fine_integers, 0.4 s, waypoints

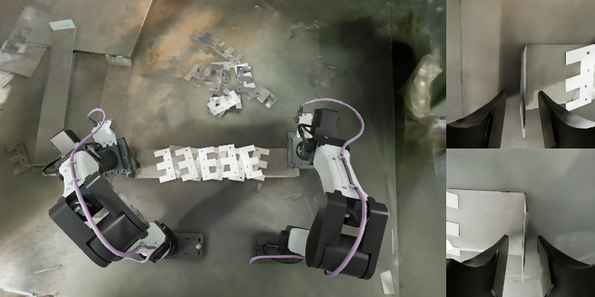R 251 -201 23, 30 9 -95, 5 -100 -7, 35. L 229 300 24, 47 -26 -85, 10 -94 34, 40. Camera 3 21 890, 31 0 -95, 2 -100 1
25129,-20141,2259,-30251,-645,-4670,3542,22943,29968,2371,27400,2605,6550,3991

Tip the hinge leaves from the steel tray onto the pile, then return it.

25125,-20280,2257,-30278,-596,-4660,0,22719,30007,2161,27557,2421,6381,0
